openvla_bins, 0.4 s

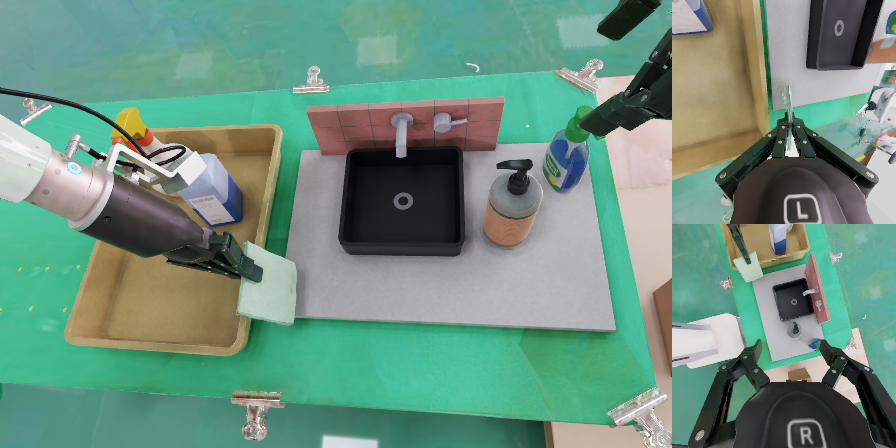R 212 -116 382, -23 29 93, 34 -87 36, 96. L -116 69 651, 59 40 70, 80 -19 -56, 5. Camera 700, -19 -44 -88

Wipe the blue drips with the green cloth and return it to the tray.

128 128 128 128 128 128 254 169 128 121 128 130 126 0
